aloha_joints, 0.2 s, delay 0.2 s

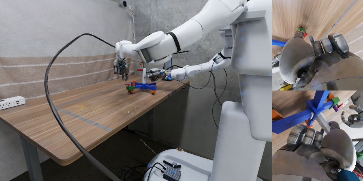R joints -60 -51 -36 -117 12 -12 -38, 539 -114 115, 53 73 -44, -81 59 0, 28, tips -50 -143 233, -47 -180 234, -20 -142 134, 1 -143 131, 21 -149 123. L joints 12 44 52 -93 32 -8 -36, 601 64 116, 0 0 -100, 92 -40 0, 24, tips -64 149 218, -64 182 219, -32 149 122, -11 151 120, 9 157 112. Camera -16 916 329, 50 -82 -27, -85 -52 0
[0.204, 0.775, 0.903, -1.631, 0.556, -0.141, -0.633, 0.25, -0.064, 0.149, 0.218, -0.064, 0.182, 0.219, -0.032, 0.149, 0.122, -0.011, 0.151, 0.120, 0.009, 0.157, 0.112, -1.055, -0.884, -0.628, -2.042, 0.201, -0.212, -0.669, 0.30, -0.050, -0.143, 0.233, -0.047, -0.180, 0.234, -0.020, -0.142, 0.134, 0.001, -0.143, 0.131, 0.021, -0.149, 0.123]

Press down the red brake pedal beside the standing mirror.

[0.176, 0.663, 0.949, -1.636, 0.602, -0.063, -0.674, 0.13, -0.062, 0.153, 0.217, -0.062, 0.177, 0.218, -0.032, 0.149, 0.122, -0.011, 0.151, 0.120, 0.009, 0.157, 0.112, -1.158, -1.002, -0.518, -2.009, 0.274, -0.080, -0.635, 0.00, -0.050, -0.143, 0.233, -0.047, -0.180, 0.234, -0.020, -0.142, 0.134, 0.001, -0.143, 0.131, 0.021, -0.149, 0.123]
